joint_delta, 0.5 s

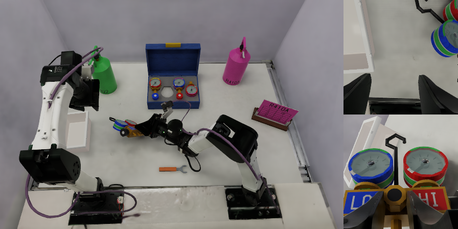R joints 54 118 50 63 -1 52, 286 144 99, 57 81 -9, 45 -41 -79, 22. L joints 0 88 97 -79 0 1, 297 320 238, 36 1 -93, 2 -100 -1, 47. Camera -173 20 939, 52 -1 -85, -2 -100 0

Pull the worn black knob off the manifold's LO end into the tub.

R473607560600492859478 L300588588448544645501
